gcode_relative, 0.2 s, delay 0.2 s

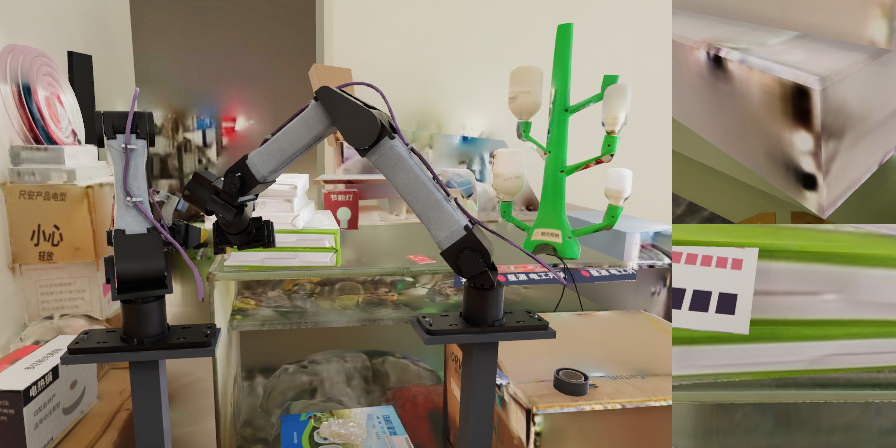R 354 129 74, 82 -12 -55, -6 -99 12, 74. L 467 241 84, 52 -85 -5, -85 -52 -4, 0. Camera -711 61 315, 98 -12 -18, -12 -99 0

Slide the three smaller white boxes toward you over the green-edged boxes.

T1 G91 G1 X4.8 Y-41.9 Z16.4 A0.5 B0.1 C8.5 S86.8
T2 G91 G1 X8.9 Y-2.1 Z14.5 A-0.1 B-0.5 C0.2 S0.0
